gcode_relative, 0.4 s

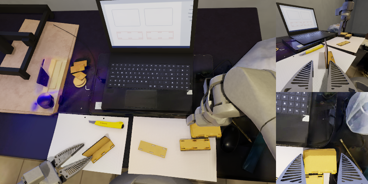R 618 -190 37, 11 1 -99, 15 -99 1, 115. L 456 242 19, 69 -64 -33, -69 -72 -5, 50. Camera 377 -95 812, 39 20 -90, 15 -98 -15

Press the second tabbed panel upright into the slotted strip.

T1 G91 G1 X0.1 Y0.4 Z0.2 A0.0 B0.0 C0.0 S115.0
T2 G91 G1 X0.0 Y0.0 Z-0.6 A0.0 B0.0 C0.0 S50.5
